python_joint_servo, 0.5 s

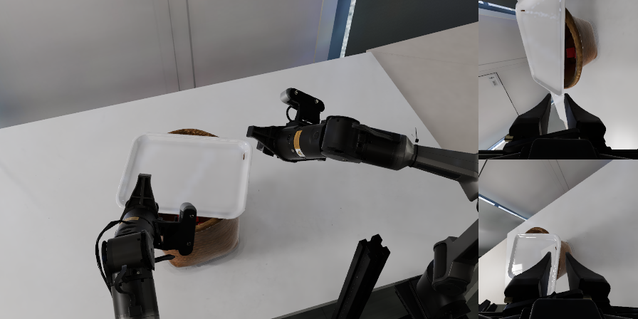R joints 62 84 -83 -27 58 89, 274 -6 322, 64 29 -71, -19 -84 -51, 26. L joints -4 39 -53 -8 62 105, 191 255 315, 72 -12 -68, -62 32 -71, 26. Camera -333 229 1111, 59 -17 -79, -28 -96 0
right.servo_j([1.088, 1.466, -1.457, -0.475, 1.016, 1.551])
right.gripper.move(0.026)
left.servo_j([-0.064, 0.689, -0.918, -0.144, 1.076, 1.833])
left.gripper.move(0.026)

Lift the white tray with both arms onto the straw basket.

right.servo_j([1.090, 1.450, -1.454, -0.455, 1.023, 1.568])
left.servo_j([-0.064, 0.694, -0.922, -0.129, 1.113, 1.788])
